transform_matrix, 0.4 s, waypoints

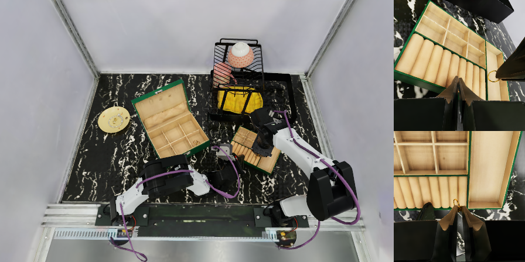R 240 -239 75, 29 -16 -94, -47 -88 1, 7. L 243 -175 39, 88 -45 -15, -30 -77 57, 0. Camera -164 4 951, 50 2 -86, 1 -100 -1
right matrix: 0.834 -0.472 0.285 0.240 -0.443 -0.882 -0.161 -0.239 0.327 0.008 -0.945 0.075; gripper: 0.007
left matrix: 0.374 -0.299 0.878 0.243 0.452 -0.768 -0.454 -0.175 0.810 0.567 -0.151 0.039; gripper: 0.000

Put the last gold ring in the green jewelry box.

right matrix: 0.821 -0.461 0.337 0.258 -0.427 -0.888 -0.172 -0.222 0.378 -0.003 -0.926 0.113; gripper: 0.000
left matrix: 0.361 -0.308 0.880 0.243 0.458 -0.764 -0.455 -0.178 0.812 0.568 -0.135 0.044
